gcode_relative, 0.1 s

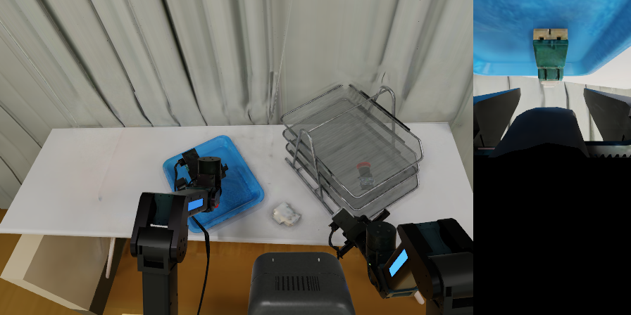R 439 -155 59, 84 23 -48, -49 69 -53, 5. L 565 306 85, 68 46 -57, -56 83 1, 74. Camera -6 1 956, 58 17 -80, 10 -99 -14

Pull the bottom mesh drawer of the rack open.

T1 G91 G1 X0.0 Y0.0 Z0.0 A0.2 B0.2 C-0.2 S0.0
T2 G91 G1 X0.0 Y0.0 Z0.0 A0.0 B0.0 C0.0 S74.5
